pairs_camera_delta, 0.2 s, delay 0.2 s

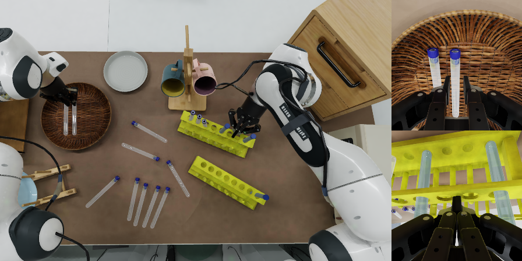R 142 15 805, -38 69 62, 85 53 -7, 0. L -495 -109 865, -1 37 93, 100 -8 4, 22. Camera 897, 2 -16 -99

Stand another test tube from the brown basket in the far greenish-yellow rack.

R: position x=+1 y=+1 z=+13 rotation rx=+0.3 ry=+0.7 rz=+0.7 grip=-1 | L: position x=-1 y=+5 z=+26 rotation rx=-0.1 ry=+0.1 rz=+0.0 grip=-1
